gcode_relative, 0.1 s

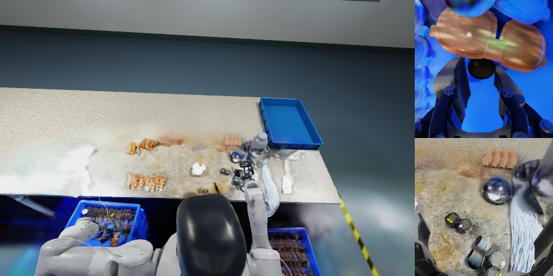R 556 -234 386, 95 16 -27, 17 -99 0, 126. L 172 592 98, 7 -20 -98, -95 -30 0, 30. Camera -54 5 1363, 65 -1 -76, 2 -100 3

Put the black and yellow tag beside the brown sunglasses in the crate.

T2 G91 G1 X0.0 Y0.0 Z0.0 A0.0 B0.0 C0.0 S43.1
